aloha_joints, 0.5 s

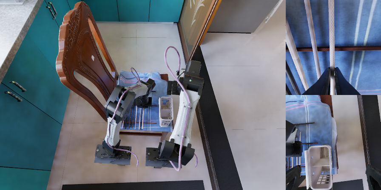R joints -13 75 90 -77 -6 -11, 282 -201 311, 46 -1 -89, -3 -100 0, 90. L joints -28 115 73 -50 2 -28, 304 -16 28, -5 -1 -100, 0 -100 1, 5. Camera -140 -36 970, 50 3 -87, 6 -100 0
[-0.485, 2.015, 1.280, -0.874, 0.030, -0.483, 0.06, -0.233, 1.314, 1.571, -1.352, -0.096, -0.184, 1.00]

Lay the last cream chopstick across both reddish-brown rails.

[-0.492, 2.014, 1.258, -0.826, 0.003, -0.499, 0.00, -0.233, 1.314, 1.571, -1.352, -0.096, -0.184, 1.00]
